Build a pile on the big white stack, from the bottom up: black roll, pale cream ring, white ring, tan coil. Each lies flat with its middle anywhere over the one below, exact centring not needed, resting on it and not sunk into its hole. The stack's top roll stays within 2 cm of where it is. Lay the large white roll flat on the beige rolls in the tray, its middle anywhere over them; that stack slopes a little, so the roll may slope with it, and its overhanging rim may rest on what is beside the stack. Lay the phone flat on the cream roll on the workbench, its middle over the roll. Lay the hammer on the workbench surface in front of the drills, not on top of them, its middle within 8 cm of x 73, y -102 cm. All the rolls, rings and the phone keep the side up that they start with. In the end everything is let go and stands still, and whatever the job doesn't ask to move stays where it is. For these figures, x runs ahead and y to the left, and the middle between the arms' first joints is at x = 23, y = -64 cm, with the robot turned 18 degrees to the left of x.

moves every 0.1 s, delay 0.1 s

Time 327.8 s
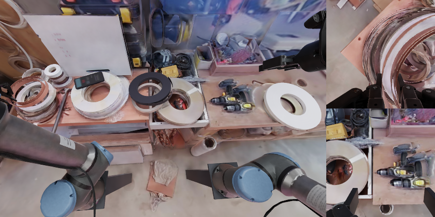C565 R598587331498587548600499506088 L309656331500600500564500577021

L501518501
L500509501500500500526
L501504500500500500526
L501500500500500500526
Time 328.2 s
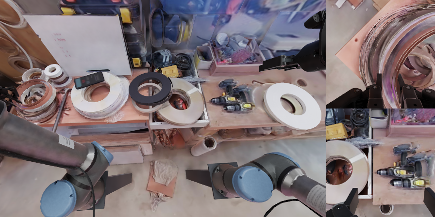C565 R598587331498587548600499506088 L309662331500600500564500577026

L501500500500500500516
hold
hold
hold
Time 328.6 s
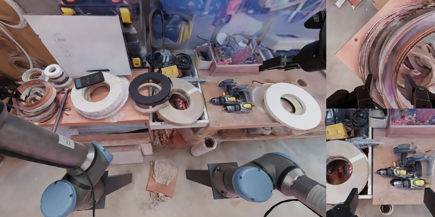C565 R598587331498587548600499506088 L309662331500600500564500577047

R507504499501502502461 L500492500
R513507497503504503461 L500485500
R531518493506510508462 L503469502500499500500
R544525490509514511478 L506458503500498500500
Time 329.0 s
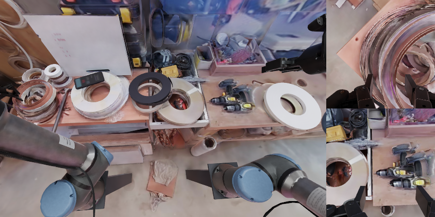C565 R601589330497586551600502502063 L309659331500600500564500577047

R559533486511518515493 L521461511500492500540
R563535485512519515500 L533473517500487500540
R566537484512521516500 L551489526500481500540
R566537485512521516500 L559498530500477500527
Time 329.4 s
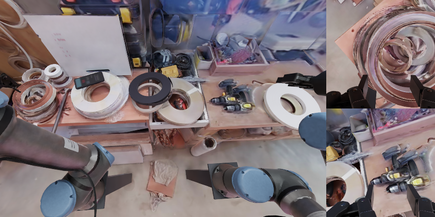C565 R625602324496576565595523479048 L320646337500600500552500585074

R566538485513521516500 L566503533500475500515
R566538485513520516500 L565503534500475500500
R566538485513520517500 L566502533500475500500
R567538484512520517500 L566503534500474500500
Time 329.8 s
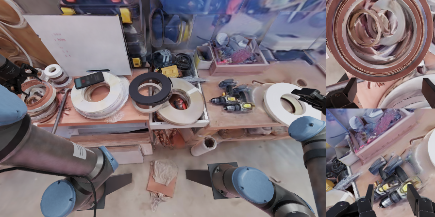C565 R649615319500563578579547461048 L344648349500600500522500598088

R567538484512521517500 L566503533500474500500
R566538484512521516500 L566503534500475500500
R566539484513521517500 L566504533499475500500
R565540484513520517500 L566504534499475500500
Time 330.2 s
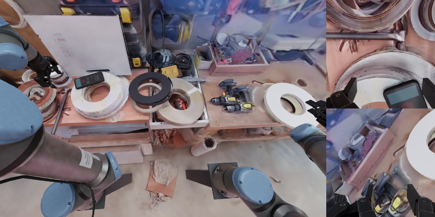C565 R674629313510550586555569453048 L369649361500600500489500599088

R564542484513520517500 L560503531500477500500
R562544485512520516500 L555503528500479500500
R558550484512521517500 L538502520500485500500
R555553484513521517500 L526502513500490500500
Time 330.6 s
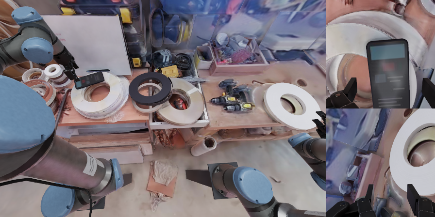C565 R697645307524540589527585455048 L390650371500600500463500593088

R549558484513520516500 L510501505500496500500
R546561485512520516500 L505501503
R538561486511518515500
R533558487510516513500
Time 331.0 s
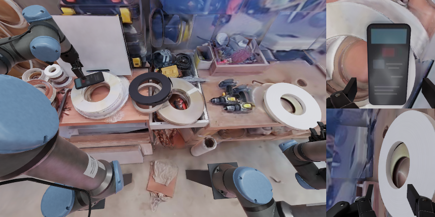C565 R714667301539532586497594466048 L392650373500600500459500591088

R521543491507511509500
R514529494504508506500
R505512497502504503500
R502505499
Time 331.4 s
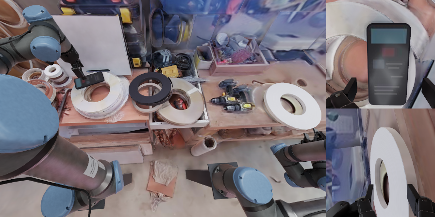C565 R720679299546530583486595474048 L392650373500600500459500591088

hold
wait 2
L500505500
L500510501
L500523501
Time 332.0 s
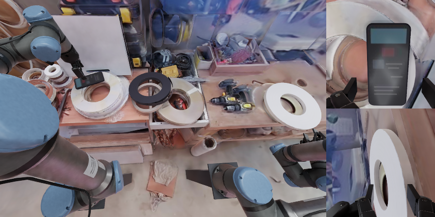C565 R720679299546529583485596474048 L392651373500600500459500591088

L501533501
L501535500
L501530500
L500521500
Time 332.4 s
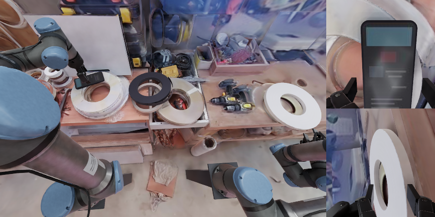C565 R720679299546529583485596474048 L393662374500600500459500591088

L500516499
L500508499500500500460
L500504499500500500460
L500501500500500500460
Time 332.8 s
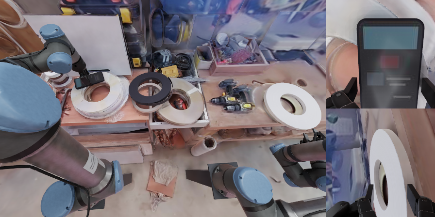C565 R720679299546529583485596474048 L393666374500600500459500591081

L500500500500500500460
L500500500500500500460
L500500499500500500460
L500493498
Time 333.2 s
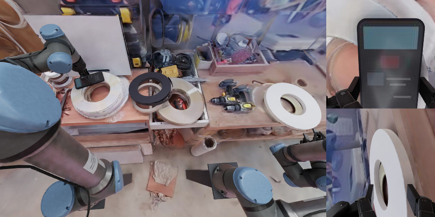C565 R720679299546529583485596474048 L393666374500600500459500591081

L500485498
L505468495
L509456493
L528461489500502500490
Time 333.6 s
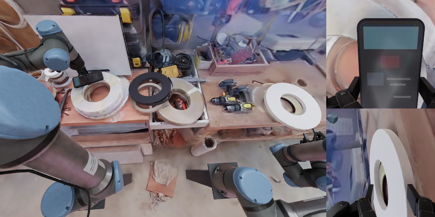C565 R720679299546529583485596474048 L394657372500600500459501591081

L542474488
L561488485500504500490
L568494484501504500490
L575498483501506500490
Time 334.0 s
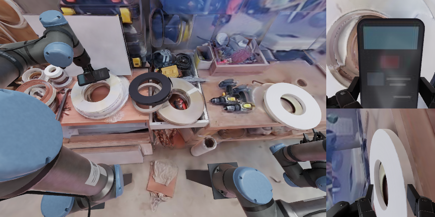C565 R720679299546529583485596474048 L414651366500600499463501593081

L574498483500505500490
L575498482500505500490
L574498482500504500490
L574498483501505500490
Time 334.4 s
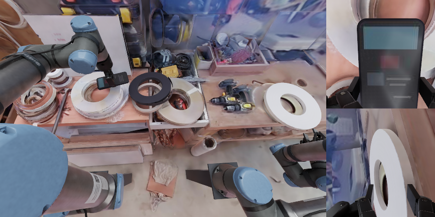C565 R720679299546529583485596474048 L438651361500600499469501595081

L574498483500505500490
L574498483500505500490
L574498484500505500490
L574498484500505500490
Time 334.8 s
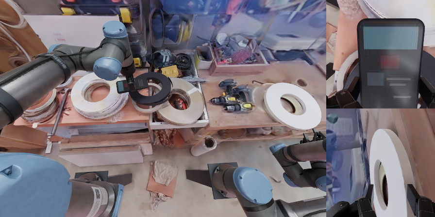C565 R720679299546529583485596474048 L465650354500600499475501597081

L574499483500505500490
L574500483500504500490
L574502483500504500490
L574504484500504500490
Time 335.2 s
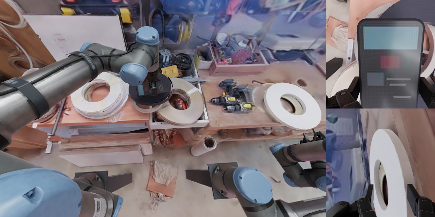C565 R720679299546529583485596474048 L496650347500600499481501598081

L574506484500504500490
L573509484500504500490
L573512484500504500490
L572516484500503500490
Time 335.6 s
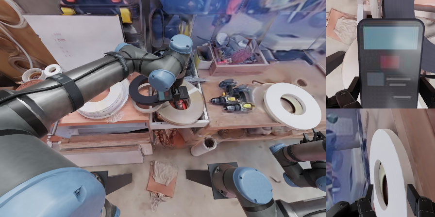C565 R720679299546529583485596474048 L524654341500600499486501599081

L572518484500503500490
L571521485
L571523485500503500490
L570526485
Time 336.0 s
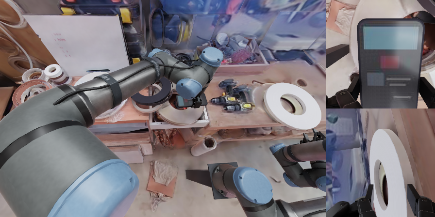C565 R720679299546529583485596474048 L547660336500600499489501599081

L569528485500502500490
L567531486
L566534486500502500490
L566536487
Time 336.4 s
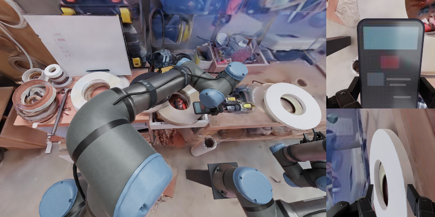C565 R720679299546529583485596474048 L572671330500600499491501600081

L566536487
L560533488
L555531488500501500490
L539523491
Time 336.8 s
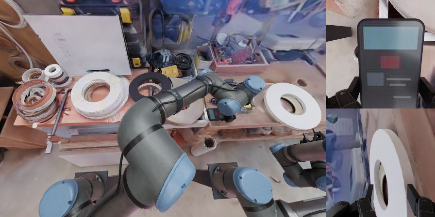C565 R720679299546529583485596474048 L598685325500600500493500600081

L527515494
L511506498
L504502500
hold
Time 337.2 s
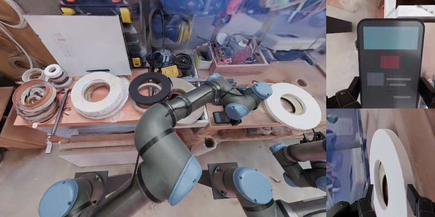C565 R720679299546529583485596474048 L605689323500600500494500600081

hold
hold
hold
L500506501
L501513500
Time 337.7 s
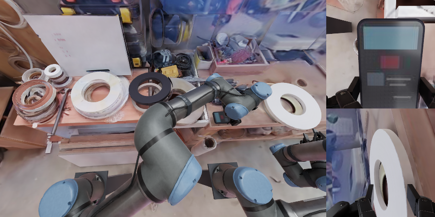C565 R720679299546529583485596474048 L605689323500600499493501600081

L501524500
L500531499
L500528499
L500521499
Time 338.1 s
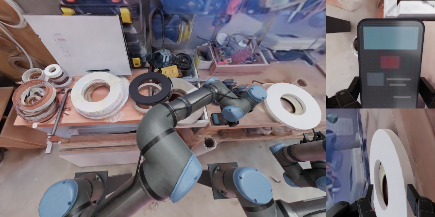C565 R720679299546529584485596474048 L605698323500600500493500600081

L500512499500500500514
L500506499500500500508
L500502499500500501508
hold
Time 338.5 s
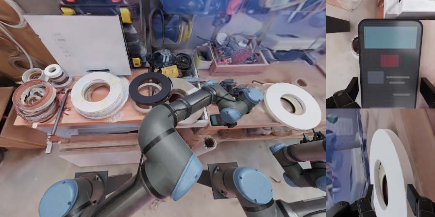C565 R720679299546529584485596474048 L605700323500600500493500600086

hold
L500503499
L500503499
hold
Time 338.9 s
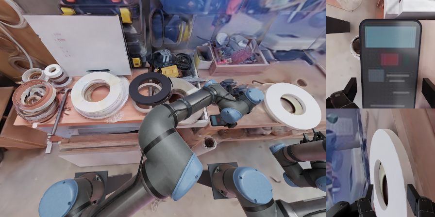C565 R720679299546529584485596474048 L605701323500600500493500600088

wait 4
L500493500
L500485500
L497465501
L496447502500501499500
L481437505500504498500
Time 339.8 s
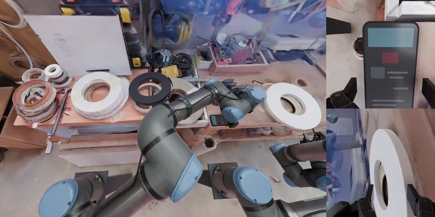C565 R720679299546529584485596474048 L604691323499600499494500600088

L468437507499507498500
L448448510499510497500
L440459511498511497500
L432468512498512497500
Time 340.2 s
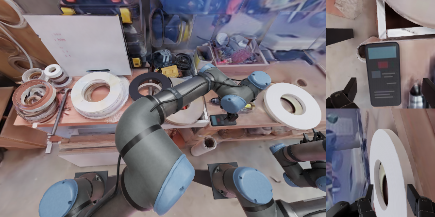C565 R720679299546529584485596474048 L591674326501600498503502600088

L433469512498513497500
L431472512499513497500
L431473512499513496500
L430475513498512497500
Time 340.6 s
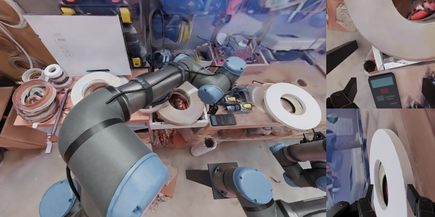C565 R720679299546529584485596474048 L563663331505600495522504598088

L430477513498512497500
L429481513498511497500
L428484512499511497500
L428488513499511497500
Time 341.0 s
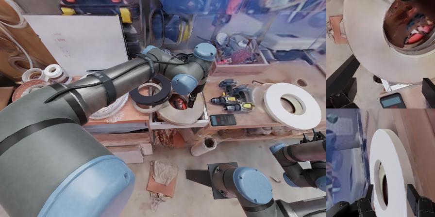C565 R720679299546529583485596474048 L537656336507599491536506593088

L428490513499511497500
L427494513498510497500
L427496513498509498500
L427500513499509498500
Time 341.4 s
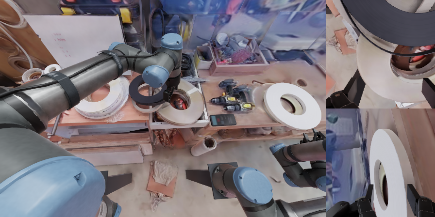C565 R720679299546529583485596474048 L513654341509599489547506588088

L427502514499509498500
L426503514499509498500
L427503514499508498500
L433503512499508498500
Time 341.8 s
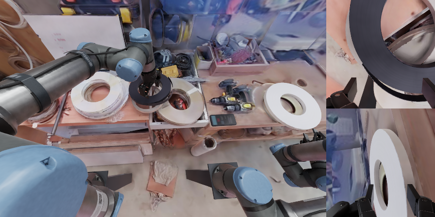C565 R720679299546529583485596474048 L486655346510598486557506582088

L439503511499507498500
L456502507499505499500
L470501504500503499500
L488499501
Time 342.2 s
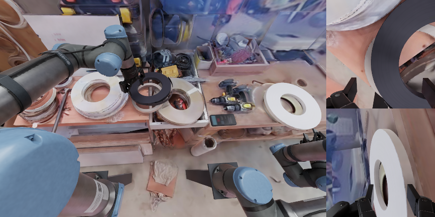C565 R720679299546529583485596474048 L466657350511598484564506577088

L495499500
hold
hold
L501504499
L502510498
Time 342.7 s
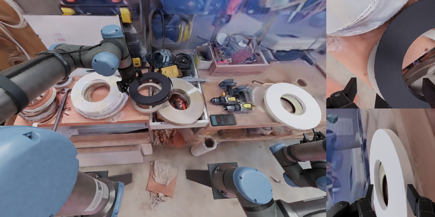C565 R720679299546529583485596474048 L464657351511598484564505576088

L504524496
L505536495
L505538494
L504533494
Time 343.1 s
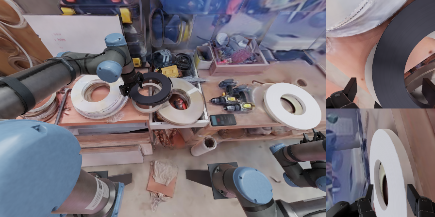C565 R720679299546529583485596474048 L466668349511598484564505577088

L503523495
L502517497
L501508498499500500460
L501504499499500500460
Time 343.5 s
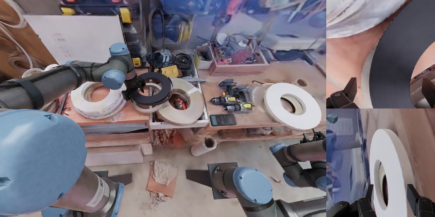C565 R720679299546529583485596474048 L466674348511598484564505576087

L501501499499500500460
L500500500500500500460
L500500500500500500460
L500500500500500500460
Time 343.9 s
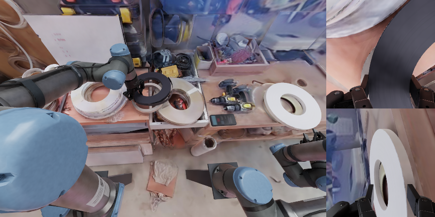C565 R720679299546529583485596474048 L467674348511598483564506576056

L500492499501500501460
L500484498502500501490
L500462496505500503490
L500445495507500504490
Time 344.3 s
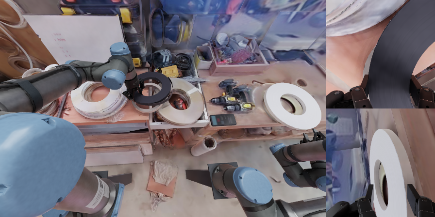C565 R720679299546529583485596474048 L466671347510598484564506577056

L490442493508500505490
L479451492507500504490
L455472489505500503490
L440486488504501502490
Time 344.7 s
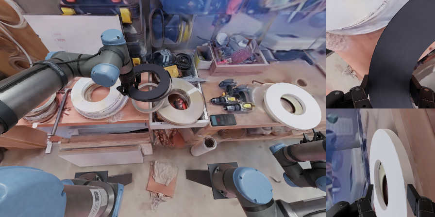C565 R720679299546529583485596474048 L461653344504600493564503577056

L425497487503500502490
L424498488504500502490
L421500488503500502490
L421500489503500502490
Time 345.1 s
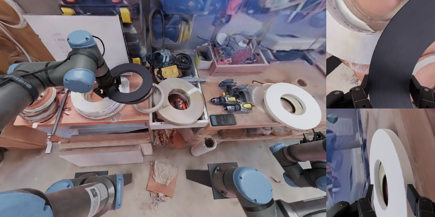C565 R720679299546529583485596474048 L435651340502600497564501577056

L421501492
L421501493
L426502494
L431502494
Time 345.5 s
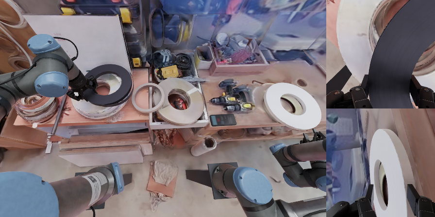C565 R720679299546529583485596474048 L406652337500600499564501577056

L451502496
L467501497
L486499500
L493499500
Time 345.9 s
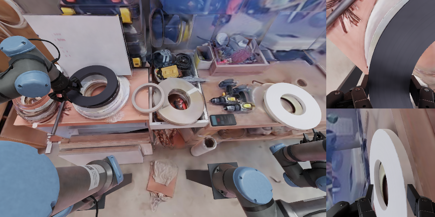C565 R720679299546529583485596474048 L388652335500600499564501577056

hold
hold
L500506501
L501513502
L502522501
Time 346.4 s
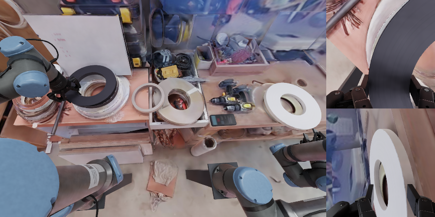C565 R720679299546529583485596474048 L388654336500600499564500577056

L503526501
L502523500
L501518500
L500509500501500500526
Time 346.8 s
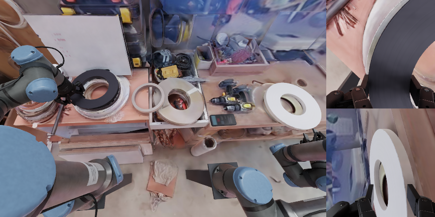C565 R720679299546529583485596474048 L389662336500600499564500577056

L500504500501500500526
L500500500500500500526
L500500500500500500519
L500500500500500500506
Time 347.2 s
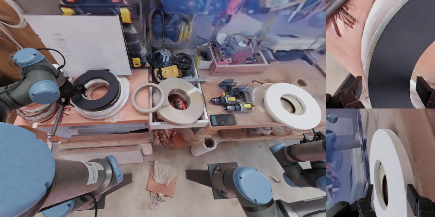C565 R720679299546529583485596474048 L389663336500600500564500577082

hold
hold
hold
L501494499
L501486499
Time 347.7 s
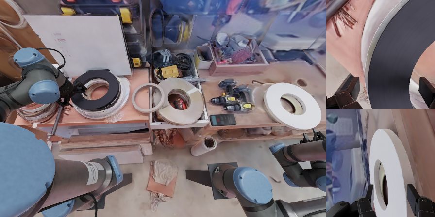C565 R720679299546529583485596474048 L389663336500600500564500577082

L504471500500500500469
L507462501500500500469
L523467501500501499471
L536479501500501498486
